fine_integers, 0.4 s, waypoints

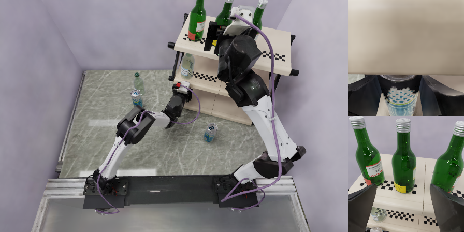R 372 -178 561, 98 -15 13, -15 -99 0, 85. L 505 -82 126, 94 -31 11, -32 -95 0, 53. Camera -173 13 949, 51 -3 -86, -2 -100 2
37174,-17775,56075,19944,-1474,22715,8481,50489,-8245,12647,19260,-3073,21462,5260

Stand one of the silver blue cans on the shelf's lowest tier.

37177,-17790,56077,19938,-1497,22722,8538,50490,-8248,11746,19598,-3285,21290,7682
